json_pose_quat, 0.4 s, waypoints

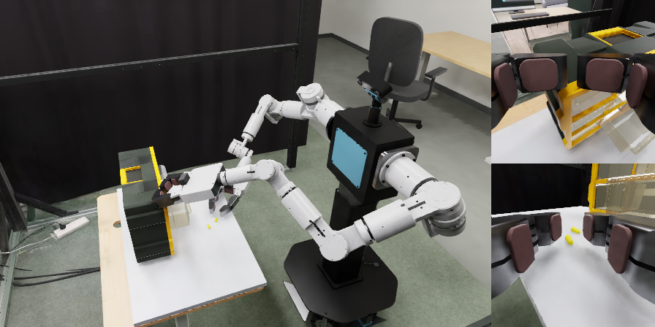R 591 -212 38, 65 76 -9, 76 -65 -3, 42. L 862 -78 323, 80 -47 -37, -52 -86 -2, 0. Base. Camera 891 1024 1174, -28 -78 -56, -94 34 0
{"right": {"position": [0.591, -0.212, 0.038], "rotation": [0.292, -0.674, -0.300, -0.609], "gripper": 0.042}, "left": {"position": [0.862, -0.078, 0.323], "rotation": [0.143, 0.796, -0.227, 0.542], "gripper": 0.000}, "base": [0.000, 0.000, 0.000]}

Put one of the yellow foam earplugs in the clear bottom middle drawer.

{"right": {"position": [0.594, -0.204, 0.029], "rotation": [0.292, -0.675, -0.300, -0.608], "gripper": 0.040}, "left": {"position": [0.862, -0.078, 0.324], "rotation": [0.144, 0.797, -0.227, 0.542]}}
